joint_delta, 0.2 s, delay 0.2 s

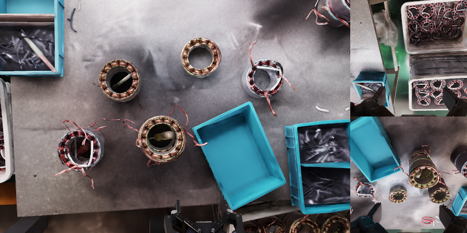R joints 45 -128 110 -95 -70 -40, 373 -363 427, 49 -1 -87, 0 100 -1, 88. L joints 71 -127 113 -103 -83 -16, 370 360 413, 47 -2 -88, 1 100 -2, 88. Camera 560 -254 1158, -1 -8 -100, 0 -100 8

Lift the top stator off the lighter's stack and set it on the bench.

L446519501506511484460
